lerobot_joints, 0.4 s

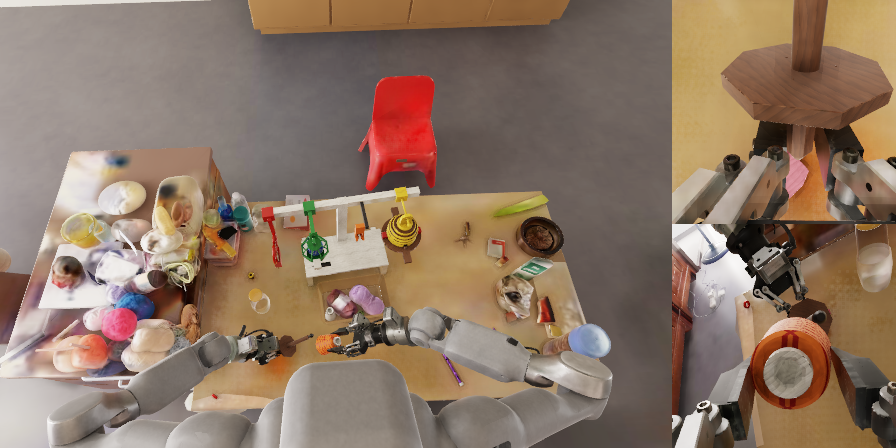R joints -30 27 -42 117 53 -16 -25, 265 23 237, 0 86 -51, 93 -19 -32, 52. L joints 35 -20 48 -103 -22 3 24, 284 184 69, 15 -58 -80, -98 -18 -5, 17. Camera 32 10 1451, 46 -1 -89, -4 -100 -1
{"right_j1.pos": -30.2, "right_j2.pos": 27.4, "right_j3.pos": -41.9, "right_j4.pos": 116.8, "right_j5.pos": 53.1, "right_j6.pos": -16.4, "right_j7.pos": -25.2, "right_grip.pos": 59, "left_j1.pos": 34.5, "left_j2.pos": -20.0, "left_j3.pos": 47.5, "left_j4.pos": -102.8, "left_j5.pos": -21.7, "left_j6.pos": 3.4, "left_j7.pos": 24.0, "left_grip.pos": 19}

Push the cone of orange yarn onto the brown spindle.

{"right_j1.pos": -31.9, "right_j2.pos": 29.0, "right_j3.pos": -39.6, "right_j4.pos": 116.4, "right_j5.pos": 52.8, "right_j6.pos": -17.1, "right_j7.pos": -24.9, "right_grip.pos": 12, "left_j1.pos": 34.5, "left_j2.pos": -20.0, "left_j3.pos": 47.5, "left_j4.pos": -102.8, "left_j5.pos": -21.7, "left_j6.pos": 3.4, "left_j7.pos": 24.0, "left_grip.pos": 0}
